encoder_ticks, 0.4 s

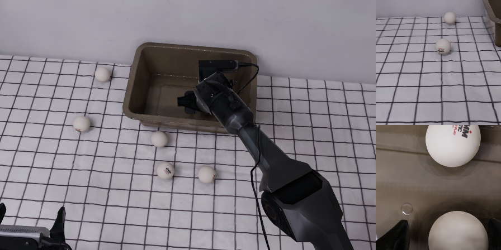R joints 34 153 -141 -14 59 32, 527 16 25, 42 6 -90, 14 -99 0, 57. L joints 4 0 1 -8 24 7, 174 303 157, 93 6 -36, 5 -100 -3, 100. Camera 2 8 815, 50 5 -86, 11 -99 0
2438,3794,444,1886,2715,2410,57,2098,2047,2054,1962,2321,2131,100

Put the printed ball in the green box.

2440,3745,486,1889,2722,2403,57,2097,2141,1987,1959,2342,2123,96
